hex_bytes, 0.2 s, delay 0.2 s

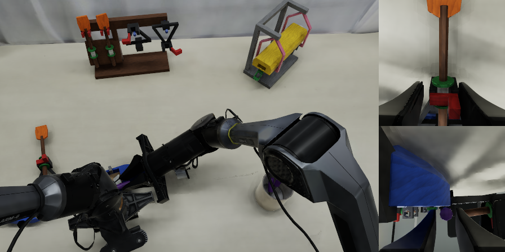R -128 664 254, -81 50 -31, 35 -1 -94, 21. L -141 672 176, -2 100 8, -94 1 -34, 40. Camera 713, 1 85 52, 100 -2 0

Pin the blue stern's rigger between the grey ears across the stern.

7FC7F77E7800800800CC98028057EB7FD7FA7F393E
